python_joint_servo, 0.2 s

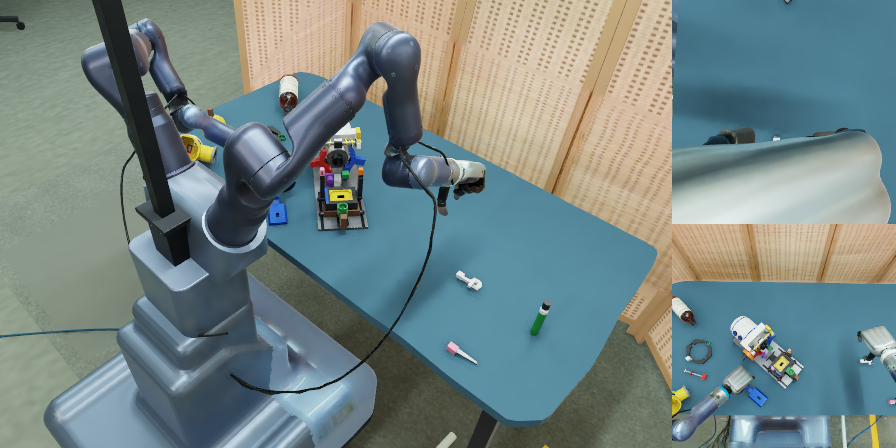R joints 93 -52 -52 -114 -41 58 1, 432 -311 201, -3 17 -98, 98 19 0, 55, tips -13 84 129, -27 129 150, -30 77 98, -43 78 81, -58 81 72. L joints -38 -81 -8 -107 49 40 68, 304 156 29, -17 -9 -98, 79 -60 -8, 30, tips -3 90 119, 15 115 147, 17 78 90, 32 83 76, 51 85 69. Camera -399 -758 994, 52 50 -69, 70 -71 1
right.servo_j([1.624, -0.910, -0.902, -1.989, -0.715, 1.019, 0.019])
right.gripper.move(0.055)
right.move_thumb(-0.013, 0.084, 0.129)
right.move_index(-0.027, 0.129, 0.150)
right.move_middle(-0.030, 0.077, 0.098)
right.move_ring(-0.043, 0.078, 0.081)
right.move_little(-0.058, 0.081, 0.072)
left.servo_j([-0.659, -1.422, -0.141, -1.873, 0.848, 0.702, 1.188])
left.gripper.move(0.030)
left.move_thumb(-0.003, 0.090, 0.119)
left.move_index(0.015, 0.115, 0.147)
left.move_middle(0.017, 0.078, 0.090)
left.move_ring(0.032, 0.083, 0.076)
left.move_little(0.051, 0.085, 0.069)

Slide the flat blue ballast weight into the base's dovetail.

right.gripper.move(0.060)
right.move_thumb(-0.013, 0.085, 0.128)
left.servo_j([-0.651, -1.442, -0.137, -1.854, 0.860, 0.697, 1.183])
left.gripper.move(0.029)
